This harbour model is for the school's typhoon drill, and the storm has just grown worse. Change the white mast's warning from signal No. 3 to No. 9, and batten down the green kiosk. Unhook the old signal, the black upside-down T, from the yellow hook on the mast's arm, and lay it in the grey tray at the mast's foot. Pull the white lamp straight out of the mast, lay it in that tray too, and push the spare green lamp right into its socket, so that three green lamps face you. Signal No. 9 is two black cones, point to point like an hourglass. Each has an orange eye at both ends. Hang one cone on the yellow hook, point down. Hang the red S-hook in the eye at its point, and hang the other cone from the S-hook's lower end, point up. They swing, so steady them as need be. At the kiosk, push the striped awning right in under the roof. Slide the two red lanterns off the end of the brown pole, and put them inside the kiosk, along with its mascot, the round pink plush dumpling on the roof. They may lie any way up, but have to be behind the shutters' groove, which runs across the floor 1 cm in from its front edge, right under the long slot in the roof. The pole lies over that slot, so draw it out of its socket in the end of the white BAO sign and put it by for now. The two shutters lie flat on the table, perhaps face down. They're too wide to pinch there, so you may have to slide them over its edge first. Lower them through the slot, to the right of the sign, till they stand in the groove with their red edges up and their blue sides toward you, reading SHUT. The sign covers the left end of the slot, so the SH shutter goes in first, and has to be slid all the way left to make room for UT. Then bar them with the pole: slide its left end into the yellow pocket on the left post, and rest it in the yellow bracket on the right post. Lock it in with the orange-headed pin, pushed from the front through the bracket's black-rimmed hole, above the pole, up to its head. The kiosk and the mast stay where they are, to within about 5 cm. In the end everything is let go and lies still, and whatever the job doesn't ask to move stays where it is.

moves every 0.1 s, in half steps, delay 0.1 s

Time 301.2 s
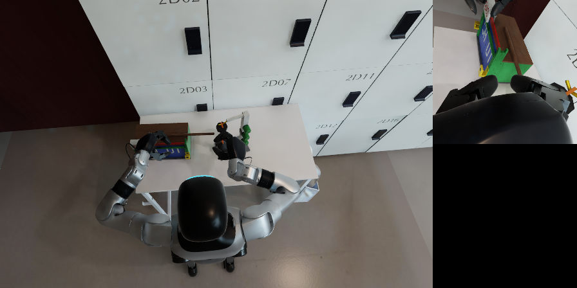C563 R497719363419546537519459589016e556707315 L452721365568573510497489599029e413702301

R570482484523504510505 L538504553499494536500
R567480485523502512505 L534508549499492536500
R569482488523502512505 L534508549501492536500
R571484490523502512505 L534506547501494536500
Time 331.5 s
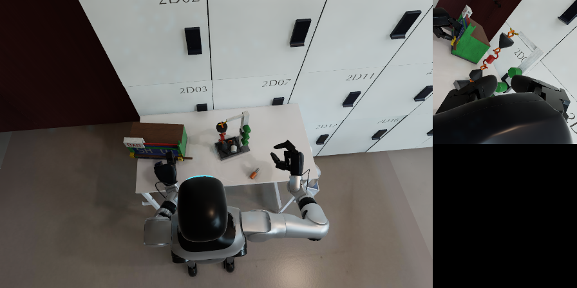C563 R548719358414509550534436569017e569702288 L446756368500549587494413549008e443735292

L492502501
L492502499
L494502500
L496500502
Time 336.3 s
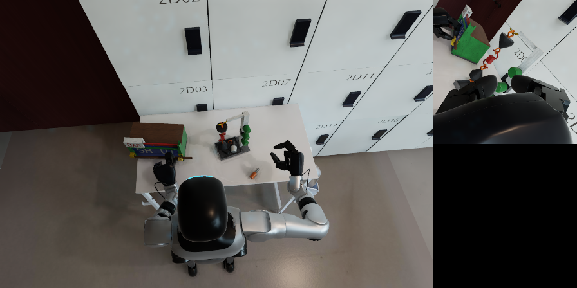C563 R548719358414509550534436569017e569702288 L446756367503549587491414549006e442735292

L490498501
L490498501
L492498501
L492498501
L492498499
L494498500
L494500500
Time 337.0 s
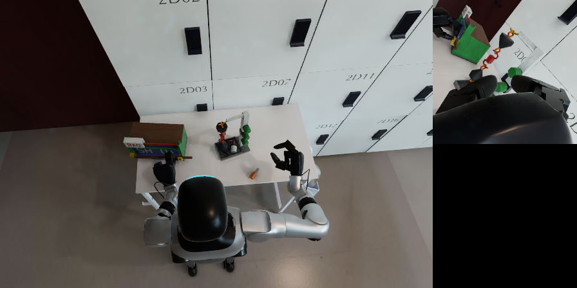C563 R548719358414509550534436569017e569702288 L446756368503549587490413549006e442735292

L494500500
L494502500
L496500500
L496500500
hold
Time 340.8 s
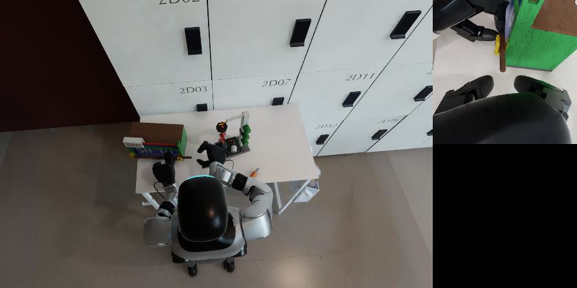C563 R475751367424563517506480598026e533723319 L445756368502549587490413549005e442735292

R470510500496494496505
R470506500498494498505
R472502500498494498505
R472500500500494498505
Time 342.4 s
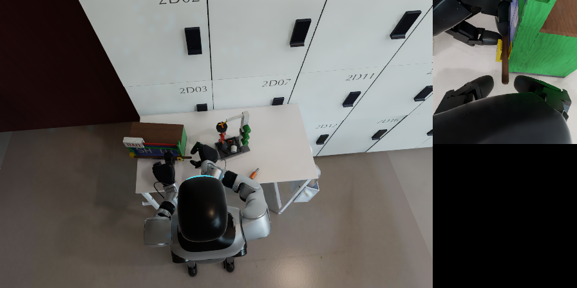C563 R468755367426567512503485599026e525722321 L445756368502549587490413549005e442735292

R500498500500500500505
R500498500500500500505
R500500500500500500505
R500500502500500500505
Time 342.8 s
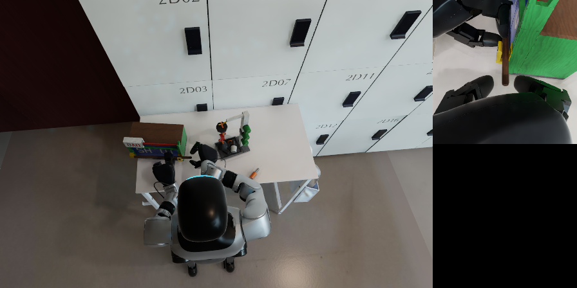C563 R468754367426567512502485599026e524722321 L445756368502549587490413549005e442735292

R492508503500500500505
R486514505500500500505
R488516503500500500505
R492514503500500500505
R490512503500500500505
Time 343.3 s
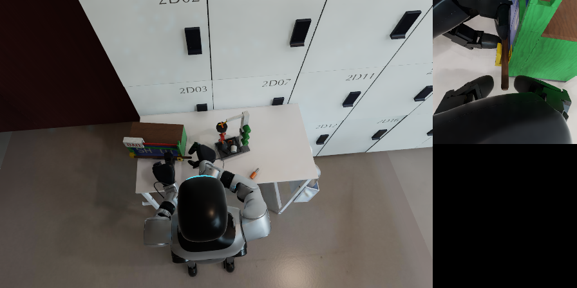C563 R466756368426566512503485599026e522722321 L445756368502549587490413549005e442735292

R488514503500500500505
R494510502500500498505
R494510502500500498505
R490510501500500498505
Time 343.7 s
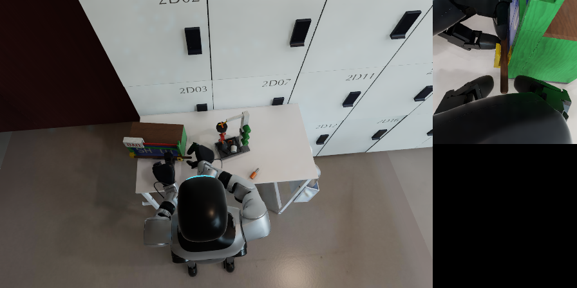C563 R464758368426566512503485599026e520722321 L445756368502549587490413549005e442735292

R492510501500500500505
R498508500500500500505
R500504500500498500505
R500504498500498498472
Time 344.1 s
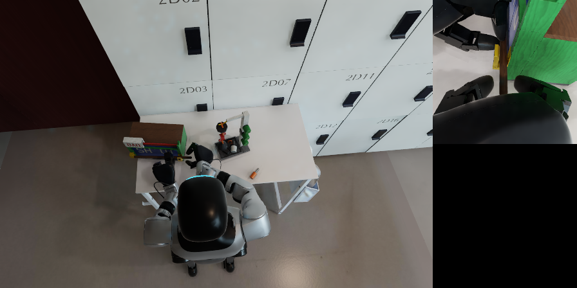C563 R463758369426566513503484599026e518722321 L445756368502549587490413549005e442735292

R500504498500500498472
R500504498500500498483
hold
hold
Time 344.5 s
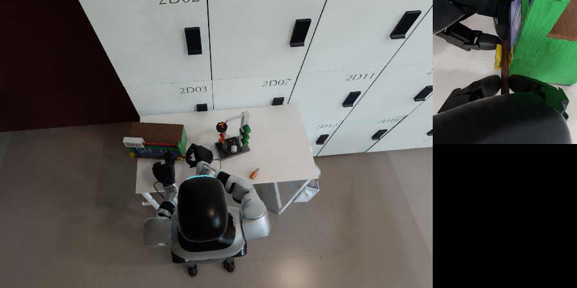C563 R463759368426566512503484599008e518722321 L445756368502549587490413549005e442735292

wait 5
L500500500500500500523
L500500500500500500523
L500500500500500500515
L514502501500504498511
L514502501500504498508
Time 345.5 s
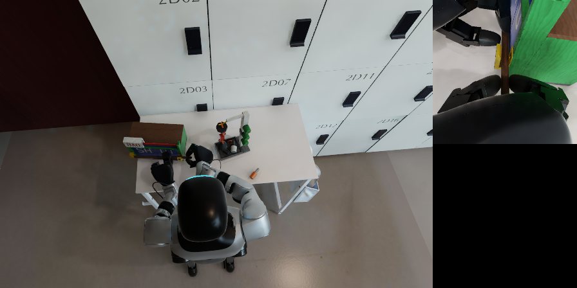C563 R463759368426566512503484599008e518722321 L443756367499549587491413549014e442735292

L510502501500504498506
L510498501500502498506
L506498500500502500505
L502498500500500500505
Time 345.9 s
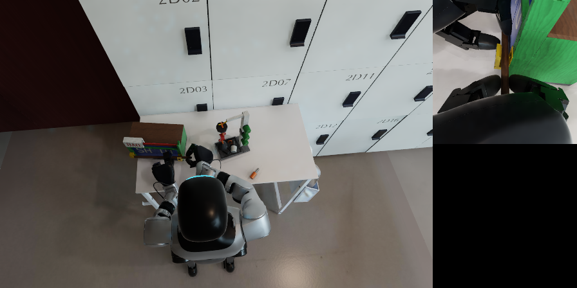C563 R463759368426567512503484599008e518722321 L445756368501550587490414549017e442735291

L497498494500500500505
L491494489
L471494490500502504500
L454496494500504506500
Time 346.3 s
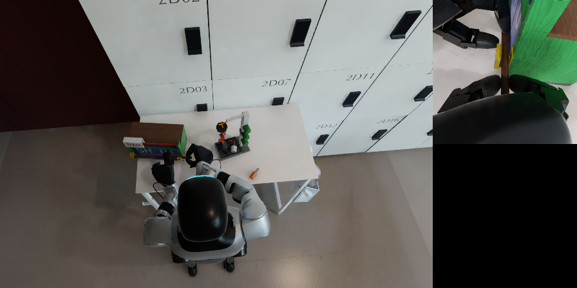C563 R463759368426567512503484599008e518722321 L443755366501549587491413549017e440735290

L448498498498504506500
L452502498498502504500
L466502497
L470502500500500502500
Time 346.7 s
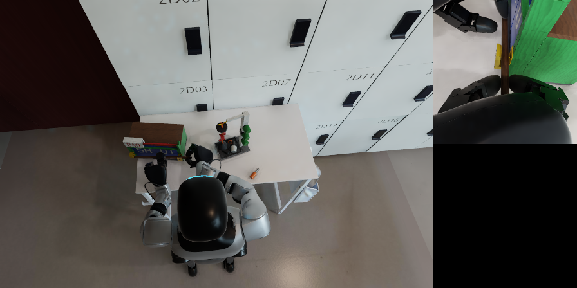C563 R463759368426567512503484599008e518722321 L436756366502551586496414551017e436734290

L470500502500500504500
L466500503
L476500502
L478498500
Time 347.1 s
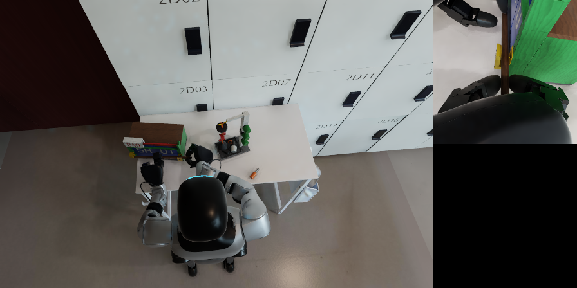C563 R463759368426567512503484599008e518722321 L433756367503551586498414551017e434733291

L476498500502498502500
L474498502
L472500502500500504500
L474500500
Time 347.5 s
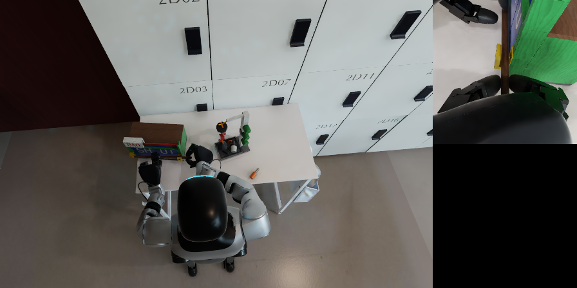C563 R463759368426567512503484599008e518722321 L431756367503551586499414551017e433732291

L480498500
L486496501
L488496501
L488496501
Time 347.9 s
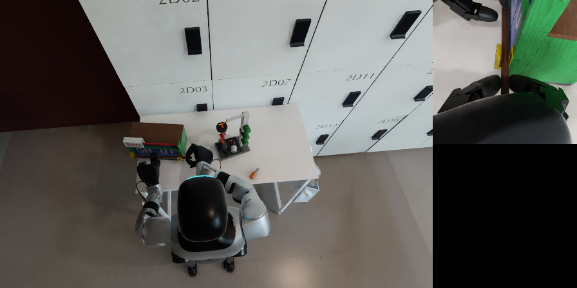C563 R463759368426567512503484599008e518722321 L430756367503551586500414551017e432732292

L488496499
L488496499
L492498499
L494500500
hold
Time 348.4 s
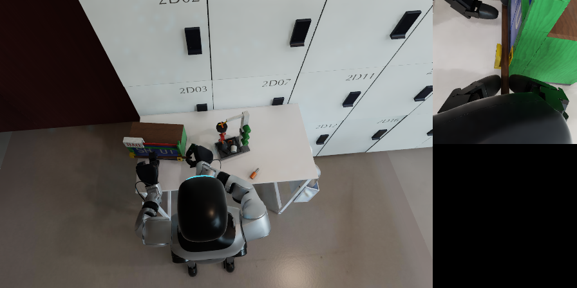C563 R463759368426567512503484599008e518722321 L429756367502551586500414551017e432731292

hold
hold
hold
L500502504
L499506508
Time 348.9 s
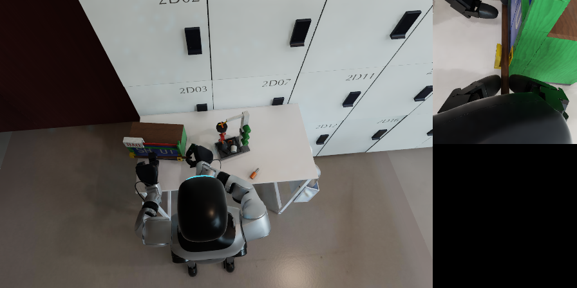C563 R463759368426567512503484599008e518722321 L428756367502551586500414551017e432731293

L501508510
L503512510
L505512510
L505514510
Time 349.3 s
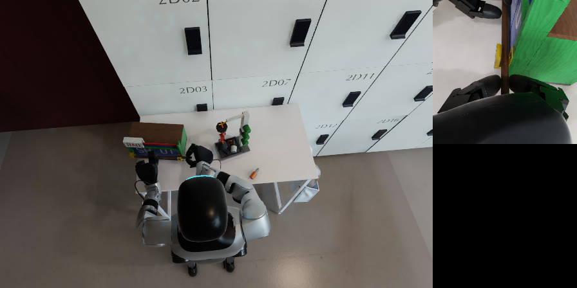C563 R463759368426567512503484599008e518722321 L427757369501550586500414550017e433731295

L506510504
L506508500
L508504501500502498481
L508504501500502498481
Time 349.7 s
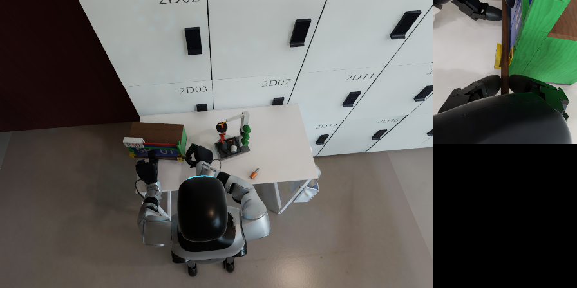C563 R463759368426567512503484599008e518722321 L427758370501551586500414551013e434731297

L508504501500502498490
L508502501500502500495
L508502501500502500495
L508502501500502500495
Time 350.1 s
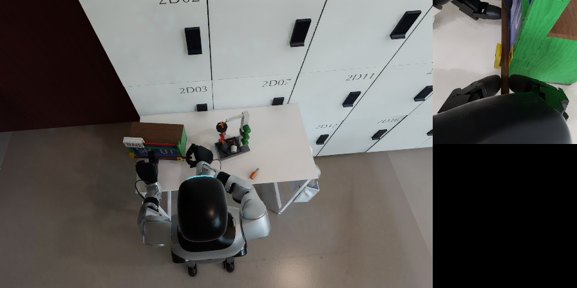C563 R463759368426567513503484599008e518722321 L427758370501550586499414550009e434731297

L506502500
L506500500
L504500500
L504500500
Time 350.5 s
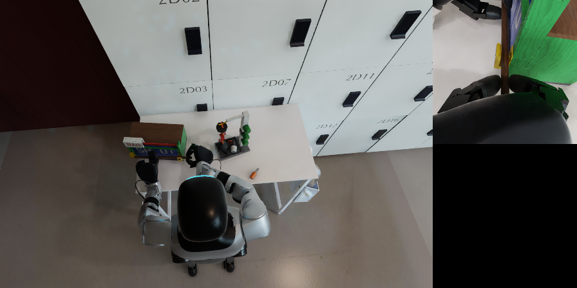C563 R463759368426567513503484599008e518722321 L427758370501550587499413550009e434731297

L504500500
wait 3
R500498500500500500529
R500500500500500500529
R500500500500500502521
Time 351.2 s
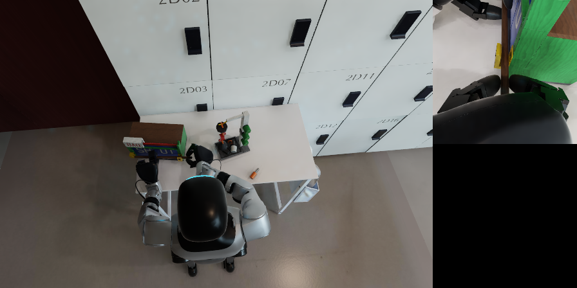C563 R463759368426567513503484599013e518722321 L429758370503550586499413550009e434731297

R500500500500500500514 L486502497
R500500500500500500510 L486500497
R500500500500500500508 L488500499
R500500500500500500507 L492500499
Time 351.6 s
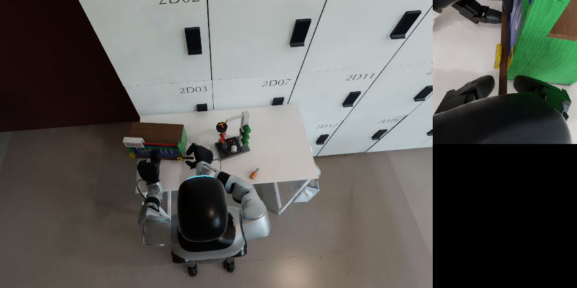C563 R463759368426566513503484599025e518722321 L429758370503550586499414550009e434731297

R500500500500500500506 L494500500
R500500500500500500506
R512488499500500500505
R524478496500500500505
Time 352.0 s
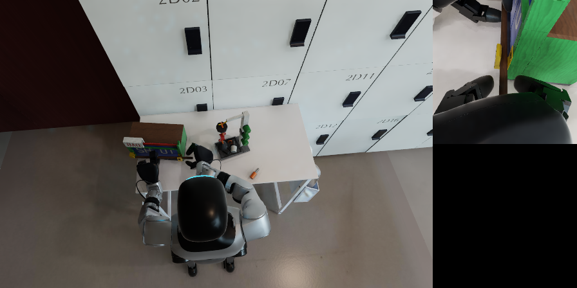C563 R463758369426567513503484599026e520722321 L428758370502550586499414550009e434731297

R535466491498500502505
R537460487498498502505
R525470490498498502505
R507484493500498502505
